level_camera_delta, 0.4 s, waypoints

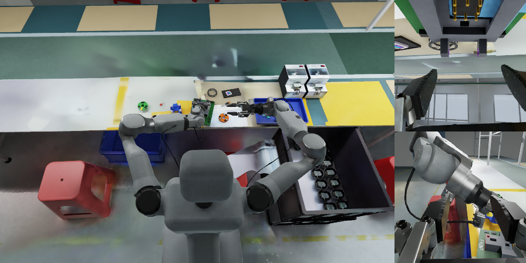R 174 1014 687, -100 1 -2, -2 0 100, 48. L 32 1157 858, 15 51 85, -99 6 13, 70. Camera 1257, 0 88 47, 100 0 0

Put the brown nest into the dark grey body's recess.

R500500500500500500499 L406484470469463478499
